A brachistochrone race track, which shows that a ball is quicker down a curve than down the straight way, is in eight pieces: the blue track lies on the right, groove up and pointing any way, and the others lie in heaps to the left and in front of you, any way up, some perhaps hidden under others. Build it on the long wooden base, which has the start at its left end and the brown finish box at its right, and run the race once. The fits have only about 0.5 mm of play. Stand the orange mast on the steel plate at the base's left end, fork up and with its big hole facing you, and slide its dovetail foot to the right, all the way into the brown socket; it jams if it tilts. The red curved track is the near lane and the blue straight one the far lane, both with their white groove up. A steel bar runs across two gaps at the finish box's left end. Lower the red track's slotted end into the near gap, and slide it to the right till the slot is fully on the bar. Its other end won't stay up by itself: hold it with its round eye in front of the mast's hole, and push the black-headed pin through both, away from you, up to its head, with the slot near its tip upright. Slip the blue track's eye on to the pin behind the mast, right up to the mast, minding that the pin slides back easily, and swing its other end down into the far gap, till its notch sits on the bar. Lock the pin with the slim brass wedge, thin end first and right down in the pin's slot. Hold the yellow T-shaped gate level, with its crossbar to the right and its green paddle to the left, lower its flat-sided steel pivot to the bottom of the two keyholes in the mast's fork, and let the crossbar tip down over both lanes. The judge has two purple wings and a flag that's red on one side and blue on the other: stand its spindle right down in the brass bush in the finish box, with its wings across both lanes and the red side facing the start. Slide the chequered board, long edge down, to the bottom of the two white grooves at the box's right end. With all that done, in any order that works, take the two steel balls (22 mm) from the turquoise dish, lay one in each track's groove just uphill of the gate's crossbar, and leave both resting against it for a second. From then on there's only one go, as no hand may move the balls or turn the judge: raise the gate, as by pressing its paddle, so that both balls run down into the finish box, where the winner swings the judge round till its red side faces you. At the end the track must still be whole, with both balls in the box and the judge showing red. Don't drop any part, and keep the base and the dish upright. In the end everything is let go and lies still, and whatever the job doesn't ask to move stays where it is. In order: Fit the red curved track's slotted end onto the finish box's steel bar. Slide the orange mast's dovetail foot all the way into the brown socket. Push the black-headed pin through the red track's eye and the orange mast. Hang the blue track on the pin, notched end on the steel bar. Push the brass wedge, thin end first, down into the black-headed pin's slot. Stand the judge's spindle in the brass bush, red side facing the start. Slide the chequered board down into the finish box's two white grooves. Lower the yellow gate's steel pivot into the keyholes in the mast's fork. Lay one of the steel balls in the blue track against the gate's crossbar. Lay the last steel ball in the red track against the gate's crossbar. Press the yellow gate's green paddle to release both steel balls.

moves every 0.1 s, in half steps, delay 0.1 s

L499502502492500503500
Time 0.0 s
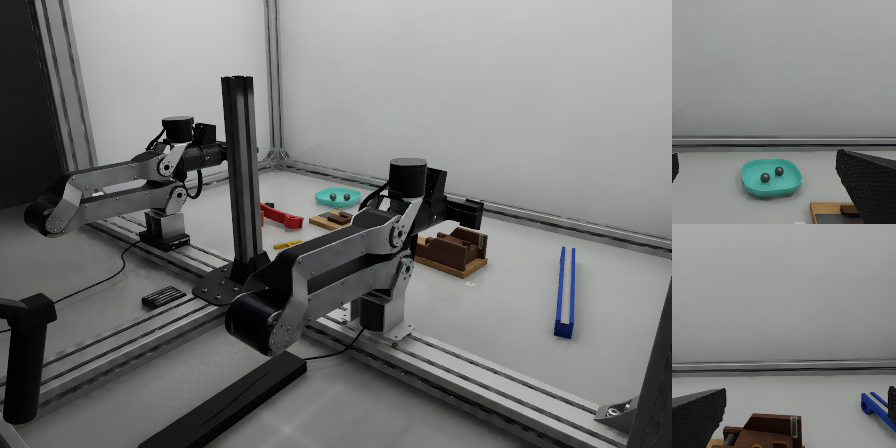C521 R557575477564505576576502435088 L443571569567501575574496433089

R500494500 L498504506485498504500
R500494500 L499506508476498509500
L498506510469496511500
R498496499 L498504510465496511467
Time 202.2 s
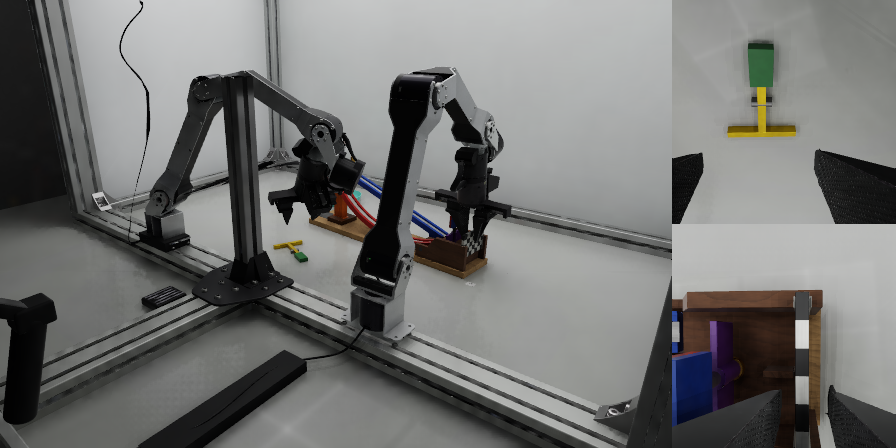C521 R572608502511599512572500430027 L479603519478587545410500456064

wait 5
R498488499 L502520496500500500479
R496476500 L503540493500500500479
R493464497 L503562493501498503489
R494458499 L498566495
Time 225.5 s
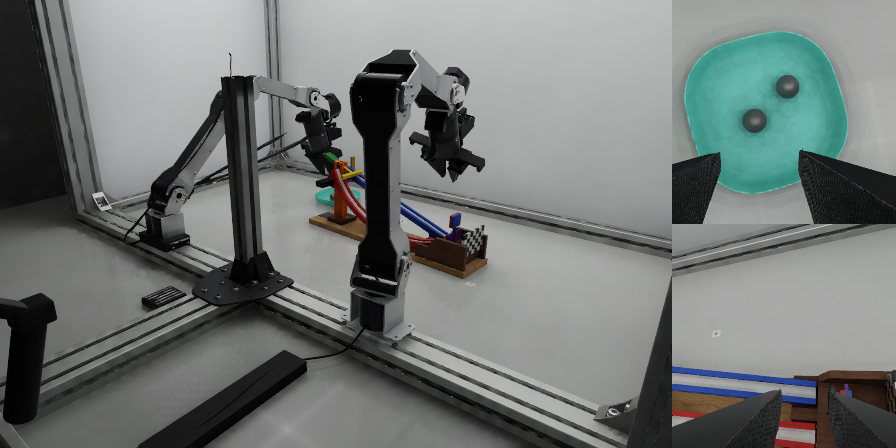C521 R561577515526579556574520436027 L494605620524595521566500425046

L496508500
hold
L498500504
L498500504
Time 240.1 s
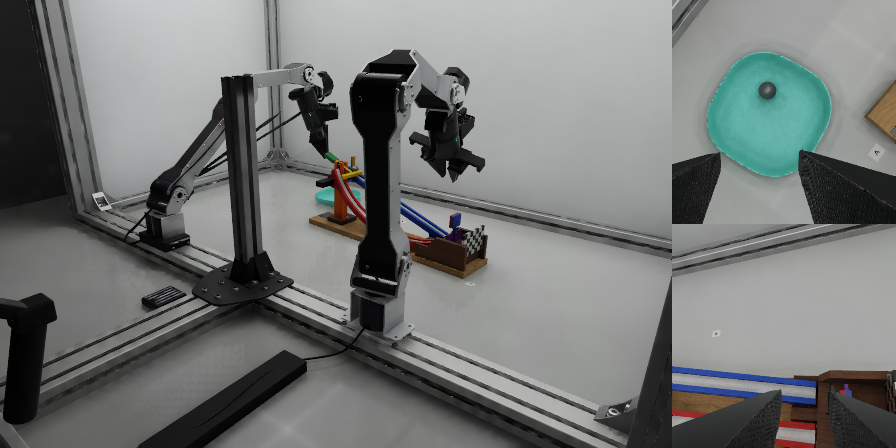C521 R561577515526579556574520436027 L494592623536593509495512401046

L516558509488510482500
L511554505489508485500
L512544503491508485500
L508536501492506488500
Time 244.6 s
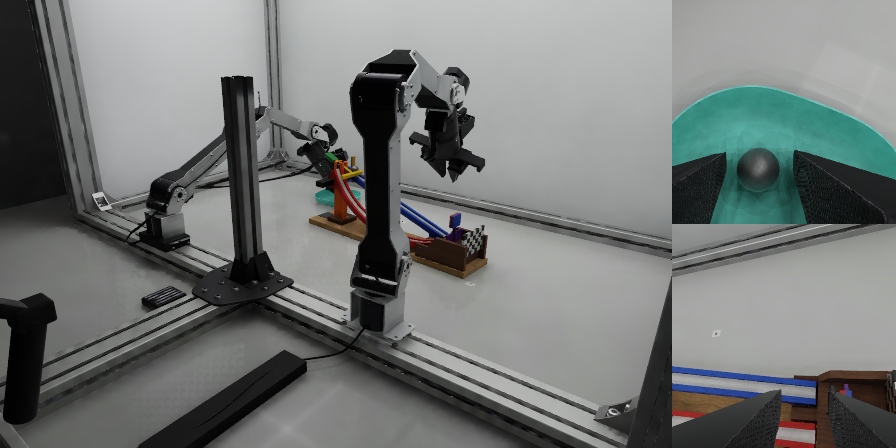C521 R561577515526579556574520436027 L510623624559581494485503401026

L500498500500500500484
L500500500499500502489
L500500500499500502489
L500498500500500500489
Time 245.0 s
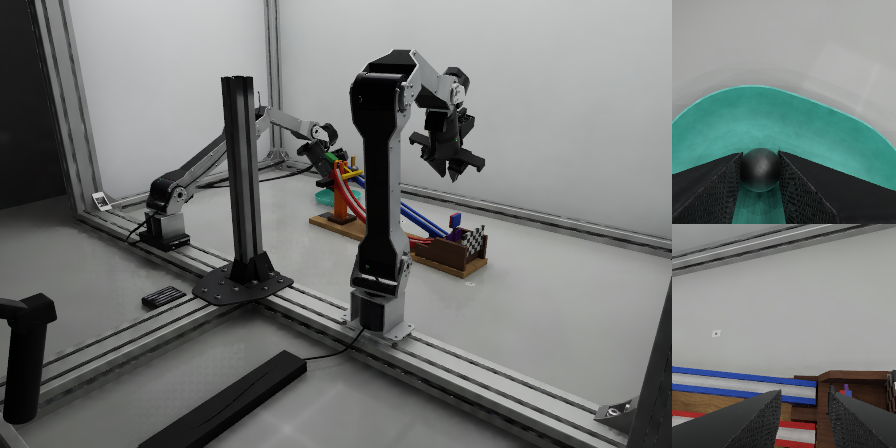C521 R561577515526579556574520436027 L510623624559581494485504401022

hold
hold
hold
hold
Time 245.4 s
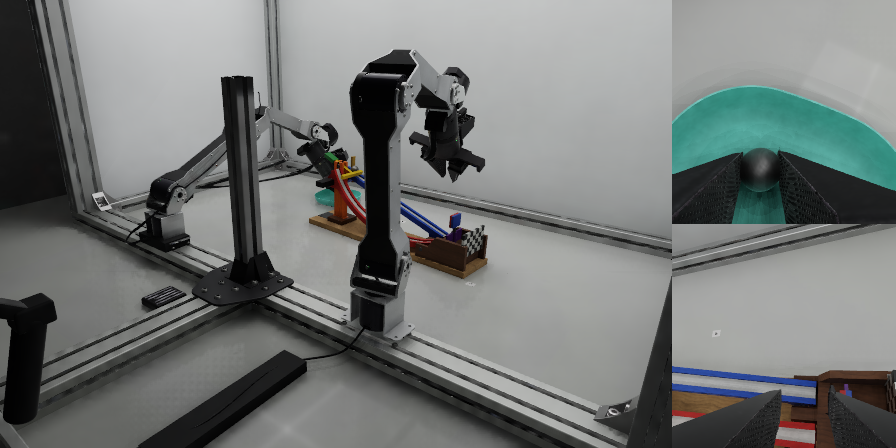C521 R561577515526579556574520436027 L510623624558581494485503401022

L492484503
L483468504500502500490
L489438495506506501490
L497408492511508500490
L509388480515512500490
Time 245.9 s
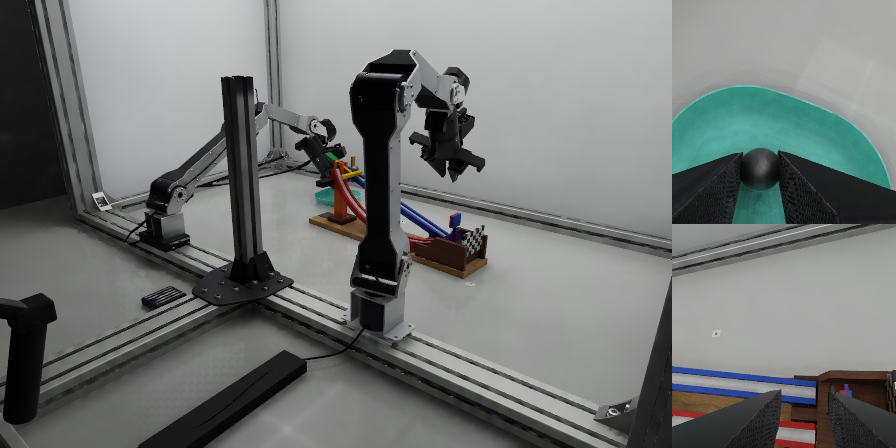C521 R561577515526579556574520436027 L507614623557582493483504402022

L516384468518516503490
L516382457520518504490
L514380456521518502490
L504380454521518502490
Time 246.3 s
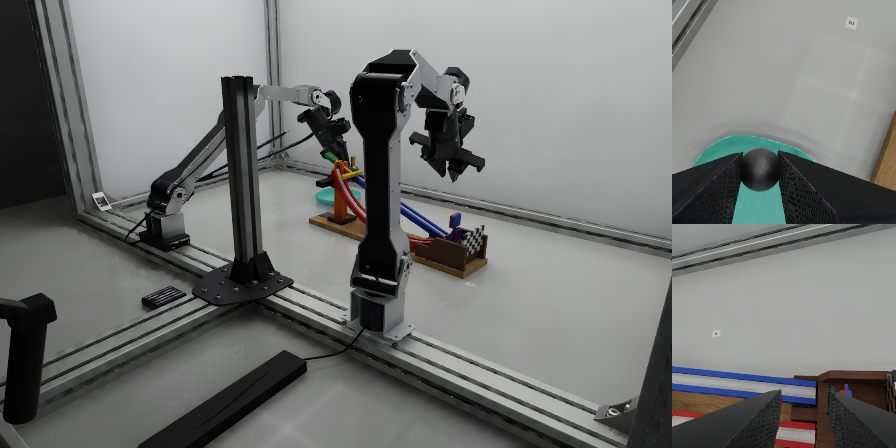C521 R561577515526579556574520436027 L510593615554584497471514405022

L499384452520518504490
L493386445520518504490
L491386444521518502490
L483386438519516502490
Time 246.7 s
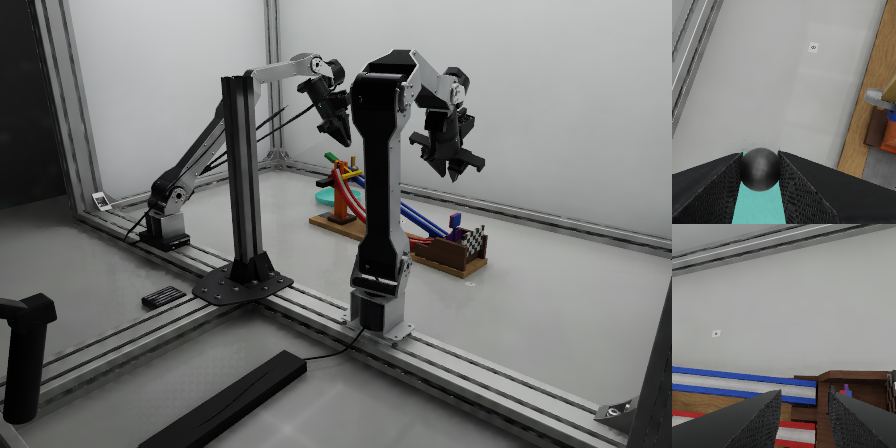C521 R561577515526579556574520436027 L508572604550587501459524412022

L478390439520516500490
L471396435521518502490
L467402434520516504490
L475436435517514507490
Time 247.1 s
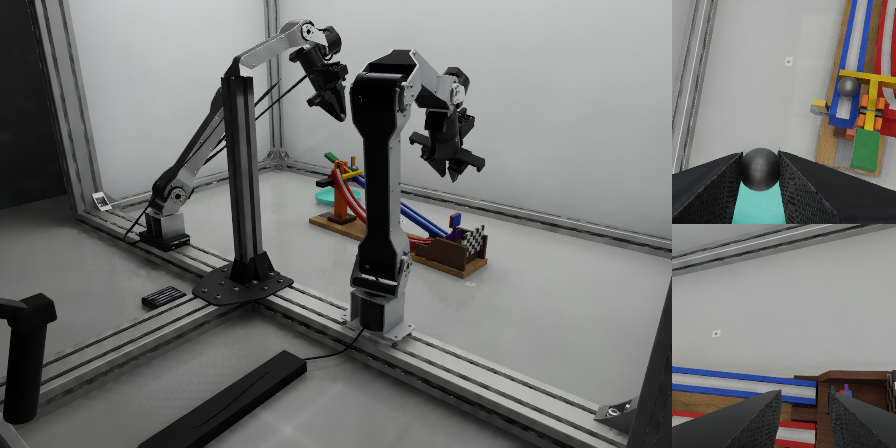C521 R561577515526579556574520436027 L503554591547588505449532420022

L485466439517514512490
L499516447513510521490
L514552456509508525490
L519564467505506524490
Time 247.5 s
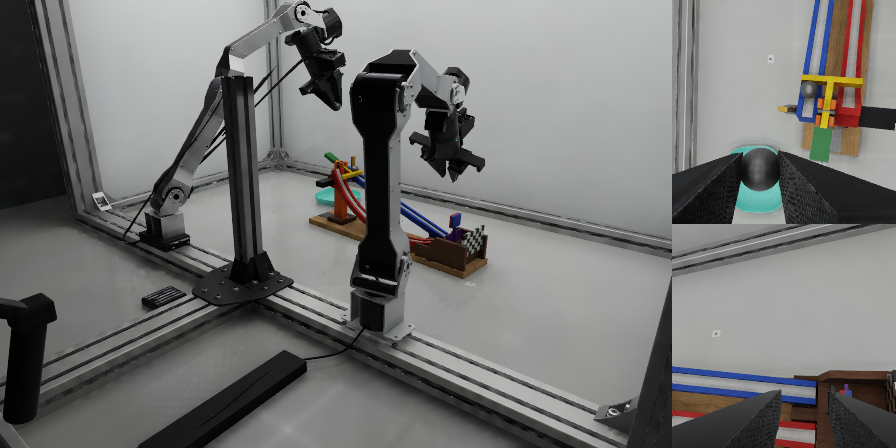C521 R561577515526579556574520436027 L502552581539591512440535428022

L513562469508504523490
L510564467510502522490
L509566458510504522490
L504544471506504516490
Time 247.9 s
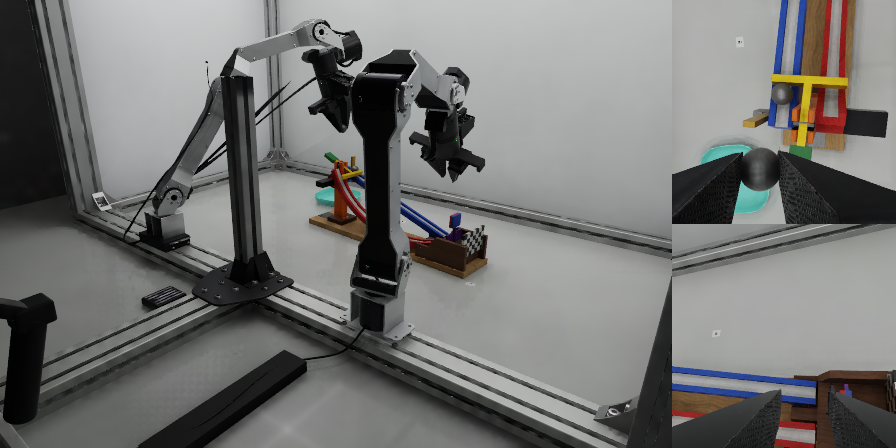C521 R561577515526579556574520436027 L505565574525595517434530431022

L500542474507504514490
L497542477512502514490
L497544471509504515490
L498538473508506512490
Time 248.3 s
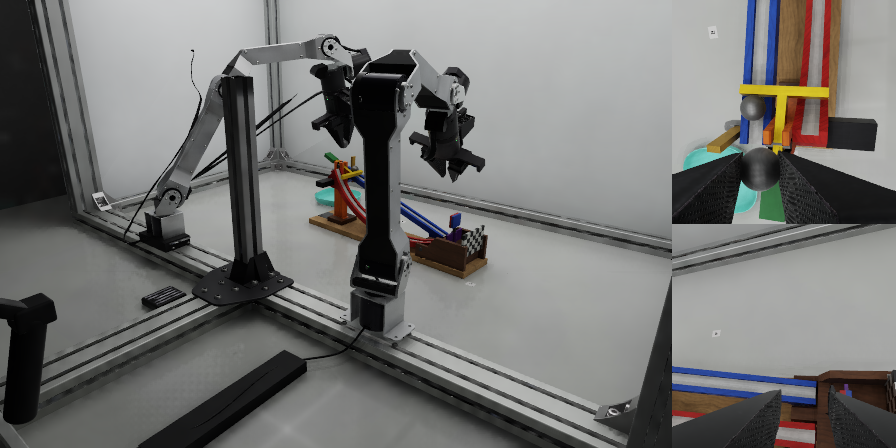C521 R561577515526579556574520436027 L505573568516596522429527435022

L497524486508502508490
L496518490506502507490
L498514490505502504490
L498512488505502504490
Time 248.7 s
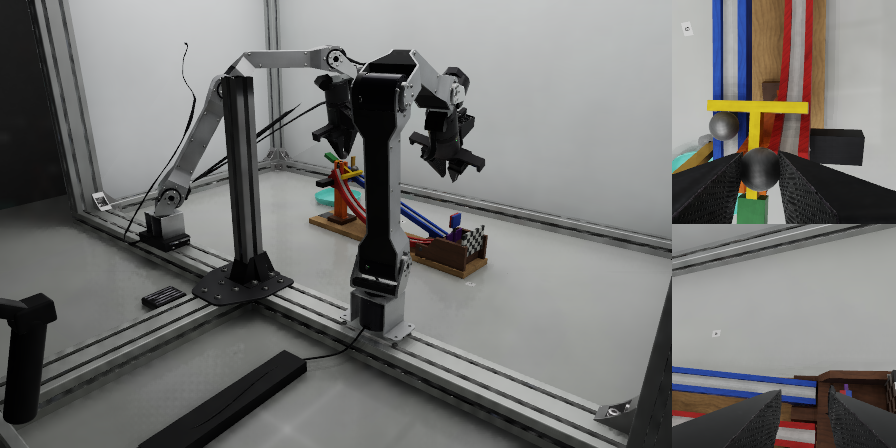C521 R561577515526579556574520436027 L505578566511596525427525437022

L498510490505502504490
L499508493506502502490
L499508493506502502490
L497508492506502502490
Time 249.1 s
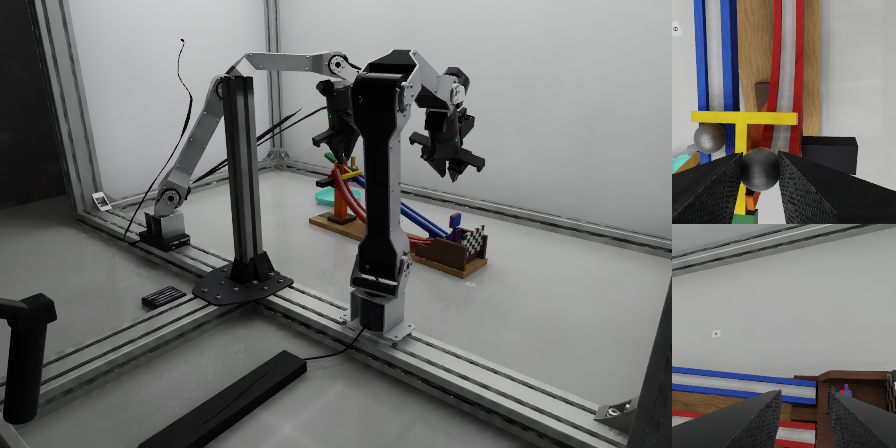C521 R561577515526579556574520436027 L505580564509596528425525438022

L498504495
hold
L501496503
L501496503
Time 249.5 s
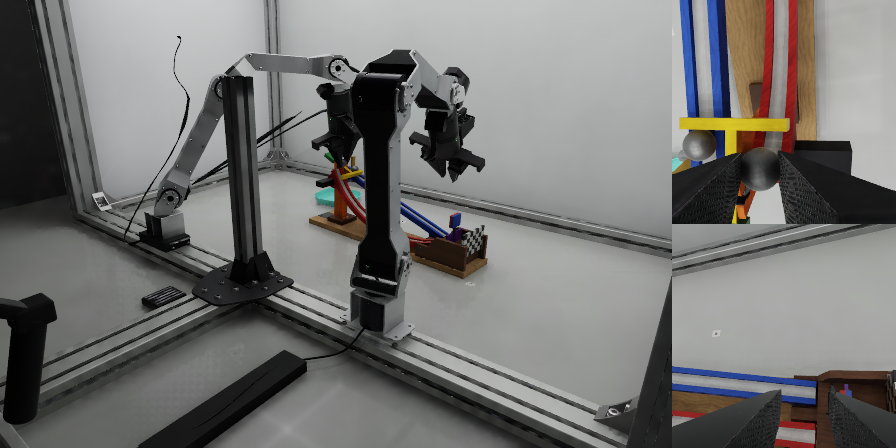C521 R561577515526579556574520436027 L504581564508595529425525439022

hold
hold
hold
hold
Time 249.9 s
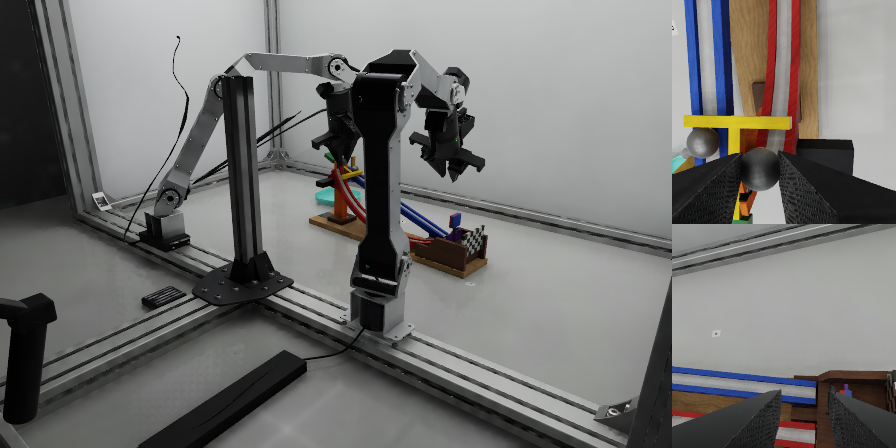C521 R561577515526579556574520436027 L504581564508595530425526439022

L499508502
L498514504
L498518504
L498516504
L498514504
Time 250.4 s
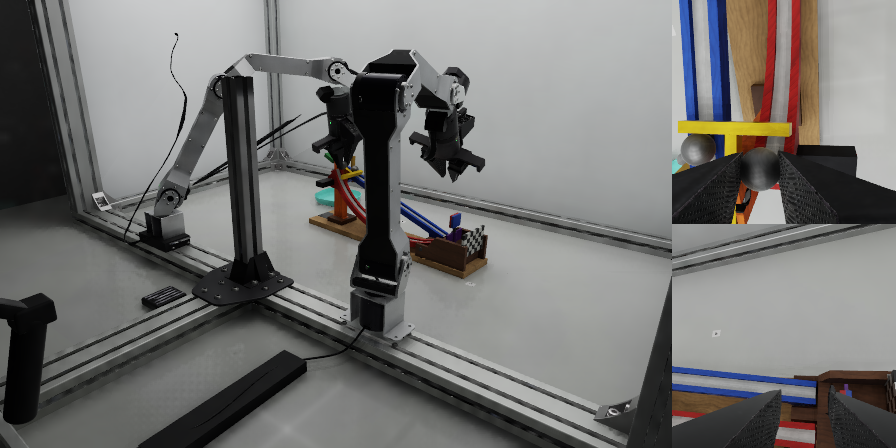C521 R561577515526579556574520436027 L505583564509595530425526439022

L497514503
L497512503
L497508501
hold
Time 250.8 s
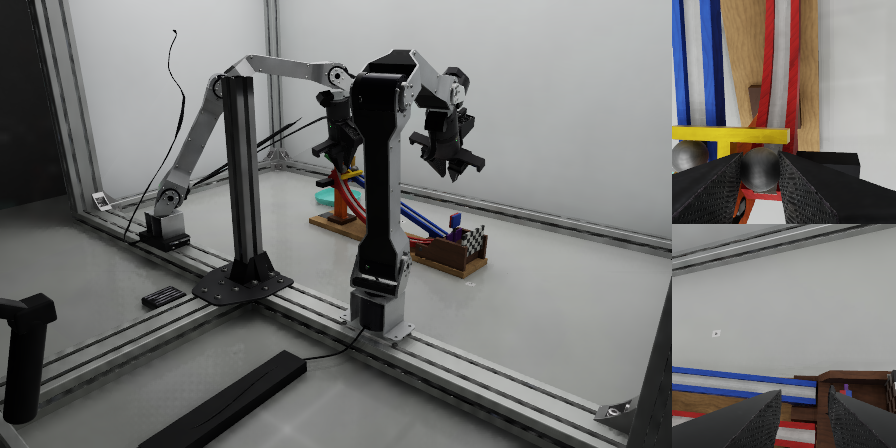C521 R561577515526579556574520436027 L504586564509595530425526439022

hold
hold
hold
L499498502500500500514
L499500502499500502507
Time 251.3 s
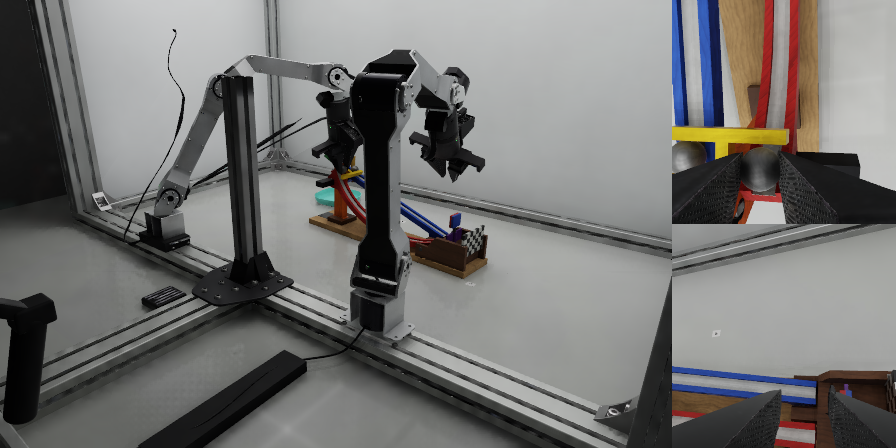C521 R561577515526579556574520436027 L504586564509595530425526439024

hold
hold
hold
hold
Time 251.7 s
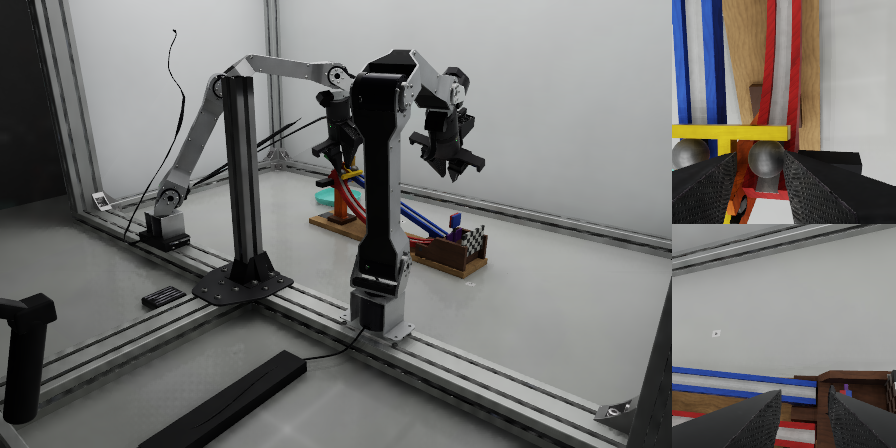C521 R561577515526579556574520436027 L504585564509595530425526439029

hold
hold
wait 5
L501494498
L502490494
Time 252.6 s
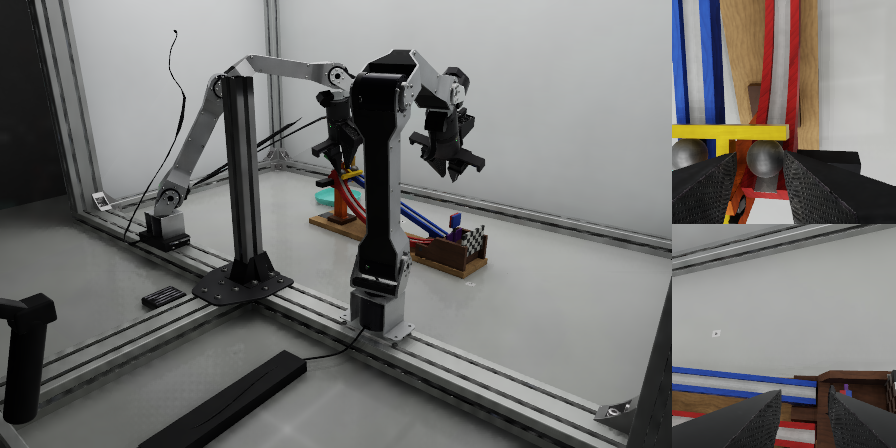C521 R561577515526579556574520436027 L504585564508595530425525439029

L500478500501498498500
L498468506
L493456521500492496500
L487446536499488493500
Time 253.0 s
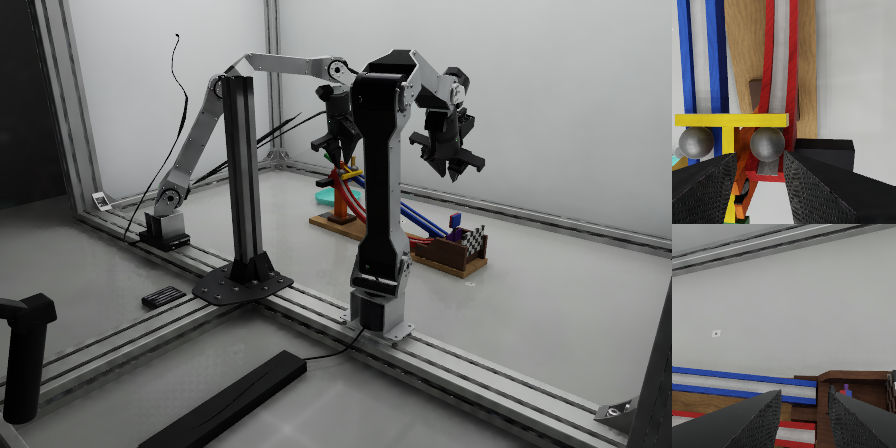C521 R561577515526579556574520436027 L503580565508595530426525438029

L483458545499486493500
L484472537499488493500
L486484529500490496500
L488486523499492497500
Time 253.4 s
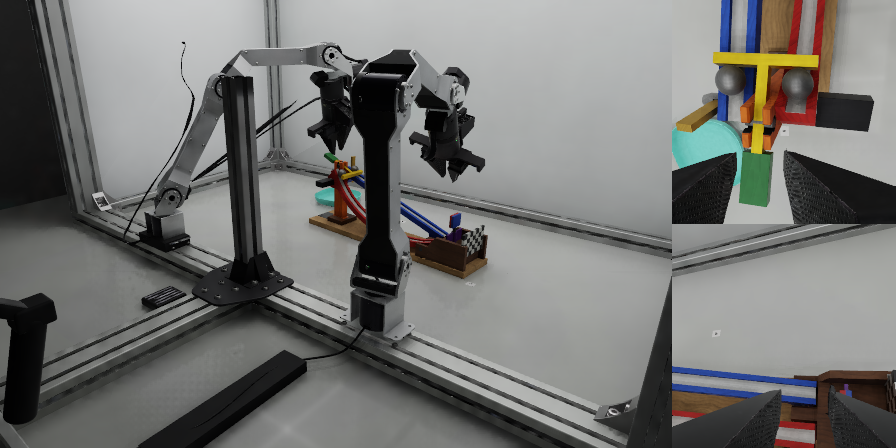C521 R561577515526579556574520436027 L500575574508595530432527432029

L492490514
L495494511500496496472
L494500508499496497472
L493502512499494497486
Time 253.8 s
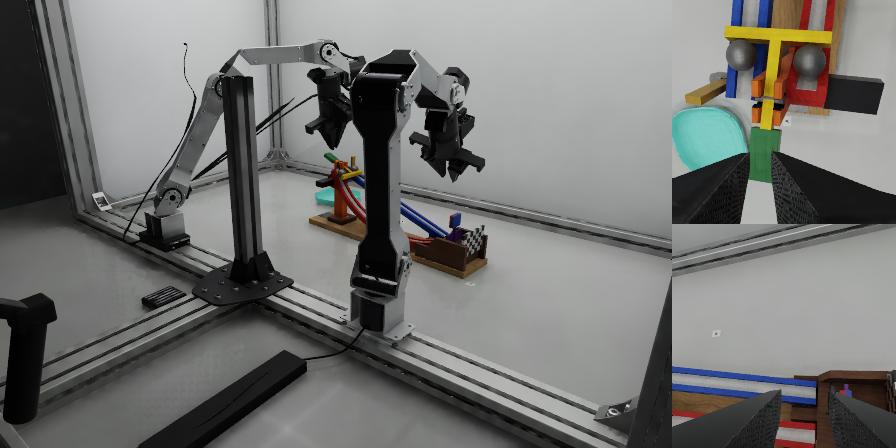C521 R561577515526579556574520436027 L498574577507595530434527430000

L495502513500494496500
L495502511500496496500
L493500510
L497500507499496497500
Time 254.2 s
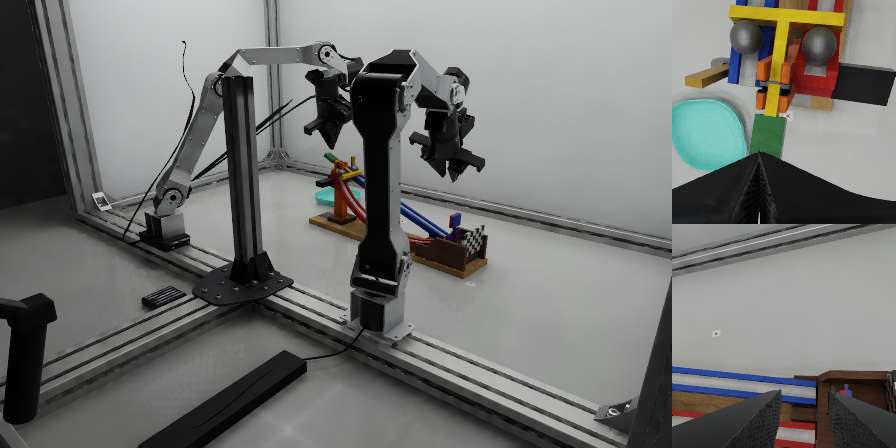C521 R561577515526579556574520436027 L496575579507595530437527428000

L499498502
L503498499
L503498497
L503498497
L502498496
hold
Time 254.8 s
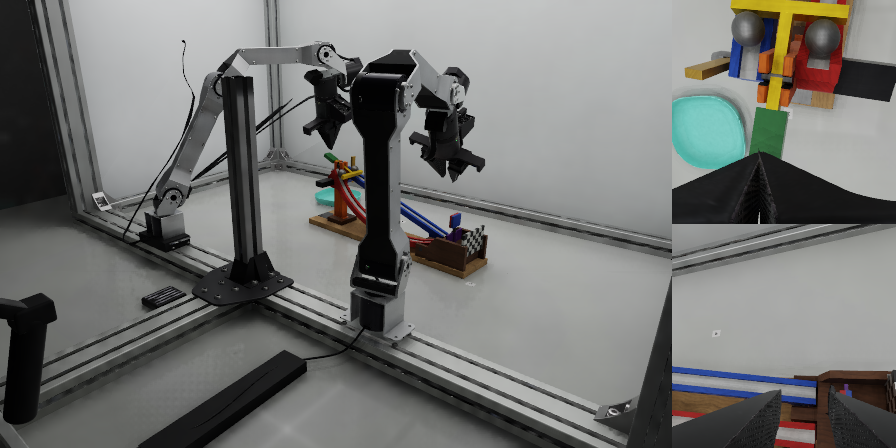C521 R561577515526579556574520436027 L496575580507595530437527427000

hold
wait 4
L501510498
L503520497
L498530499
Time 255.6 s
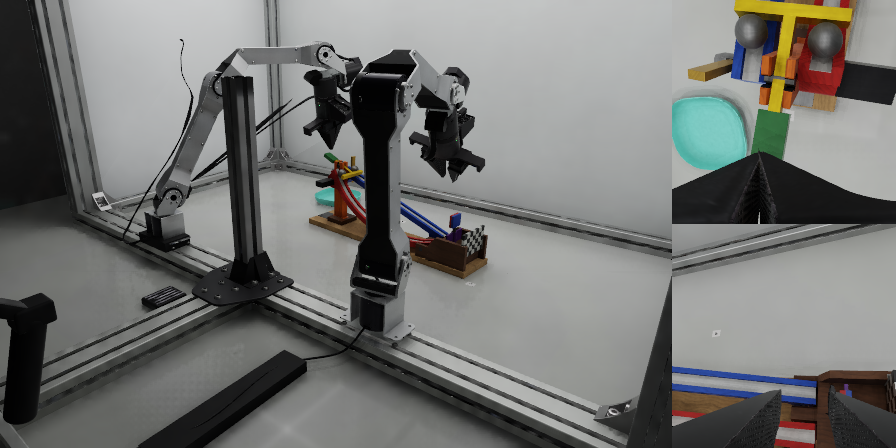C521 R561577515526579556574520436027 L497576580508595530438529427000

L496530500
L495524502
L495518502
L497516501
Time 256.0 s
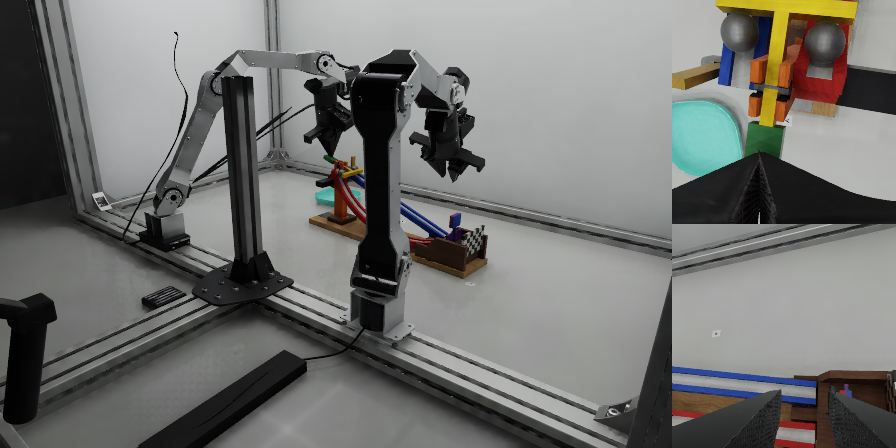C521 R561577515526579556574520436027 L496580580508595530438528427000

L495516502
L497516503
L494516504
L497514503
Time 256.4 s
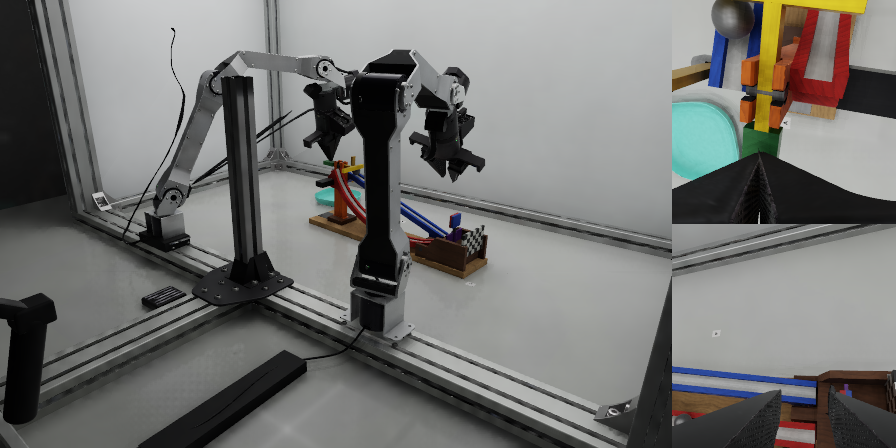C521 R561577515526579556574520436027 L496583580508595530438528426000

L497508501
hold
hold
hold
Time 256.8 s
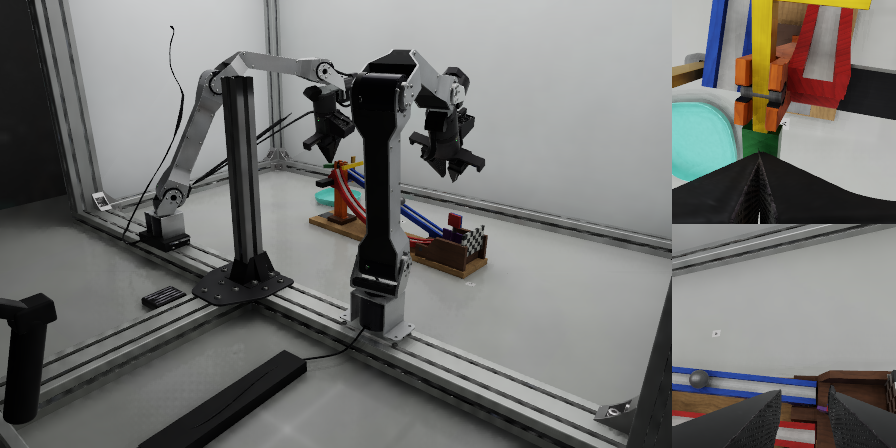C521 R561577515526579556574520436027 L496584580508595530438528426000

hold
hold
L501494498
L502486496
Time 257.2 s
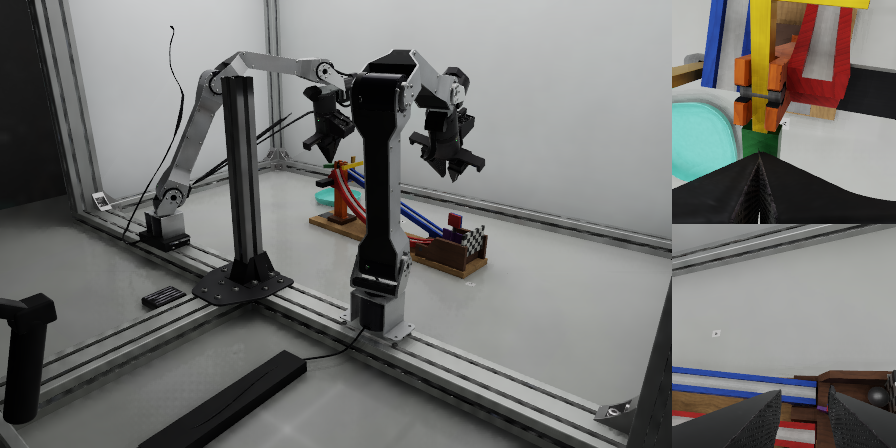C521 R561577515526579556574520436027 L496584580508595530438528427000

L502474494
L500464496
L486454498
L471450501
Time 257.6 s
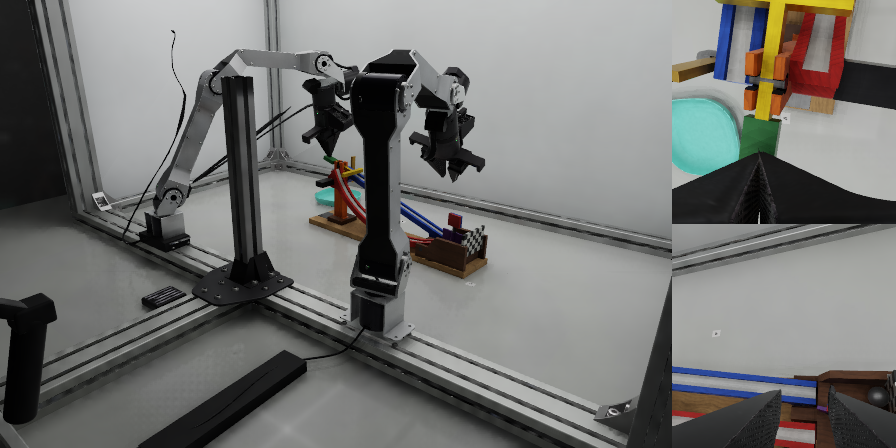C521 R561577515526579556574520436027 L495578580507595530438528427000

L456448501501500498540
L446446503501500498540
L450458500500500500529
L457472499499500502509
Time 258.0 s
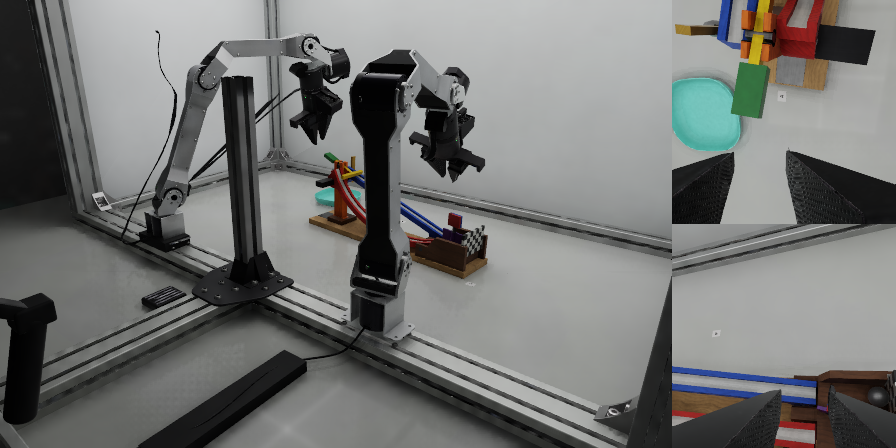C521 R561577515526579556574520436027 L486568580509595531438530427039

L475488498
L490498498
L497502497
hold
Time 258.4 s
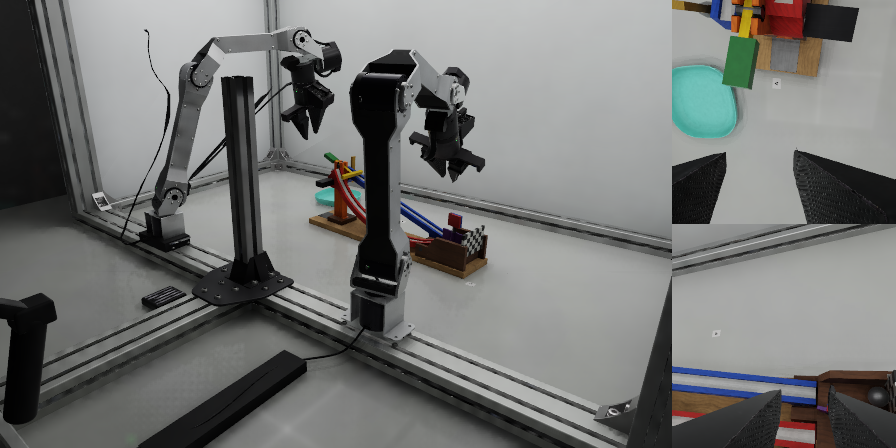C521 R561577515526579556574520436027 L483566580509595530438529427040

hold
hold
hold
hold
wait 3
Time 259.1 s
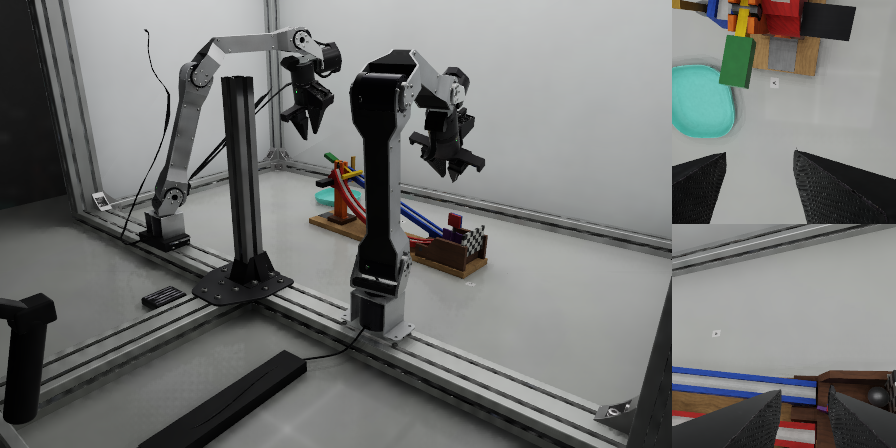C521 R561577515526579556574520436027 L483567580508595530438529427040

hold
hold
hold
hold
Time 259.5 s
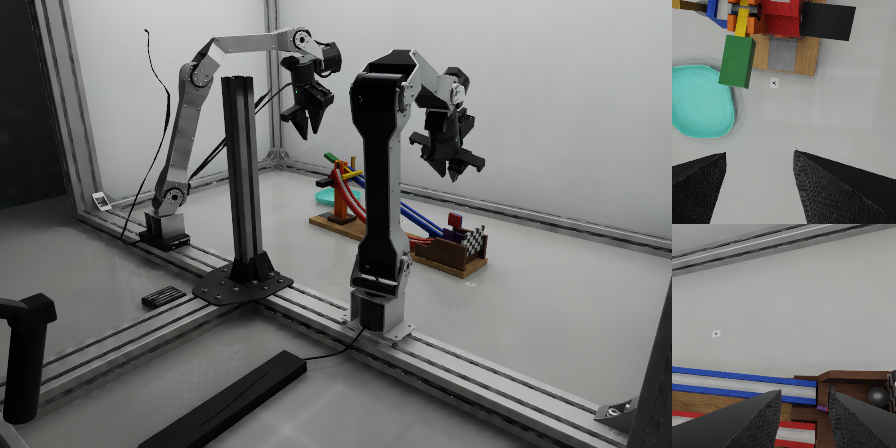C521 R561577515526579556574520436027 L483567580508595530438529427040

hold
hold
hold
hold
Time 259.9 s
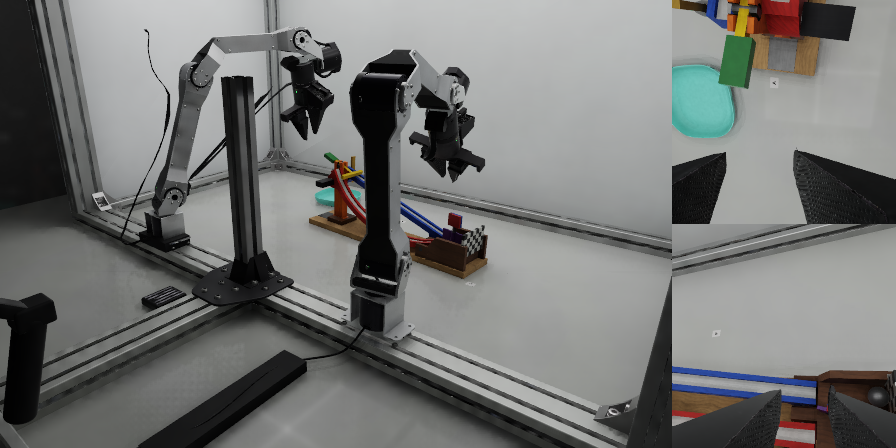C521 R561577515526579556574520436027 L483567580508595530438529427040

done
